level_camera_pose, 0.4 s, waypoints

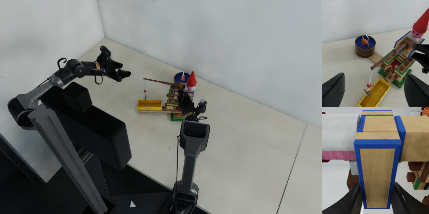R 90 984 835, -25 -1 97, -1 100 1, 31. L -169 827 845, 73 50 46, 57 -8 -82, 64. Camera 1176, -1 79 61, 100 1 0
R523746459475499597499600501031 L458707461573550546557492418064

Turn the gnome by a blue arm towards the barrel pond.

R522746459480499598499600501025 L458707461573551545556493418064
